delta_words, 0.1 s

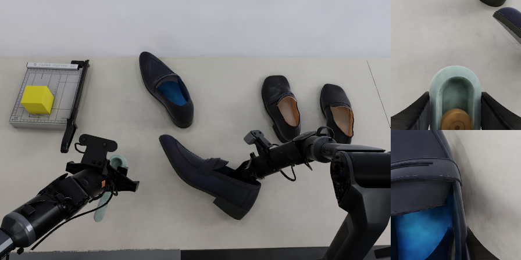R 134 815 288, -78 61 -14, 50 75 44, 7. L -169 718 270, 16 82 55, 96 1 -29, 42. Camera 859, 3 88 47, 100 -4 0

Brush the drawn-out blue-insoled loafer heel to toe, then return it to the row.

R right 0 tipaway 0 close 7 L left 4 up 3 near 4 tipaway 1 tipright 3 close 42
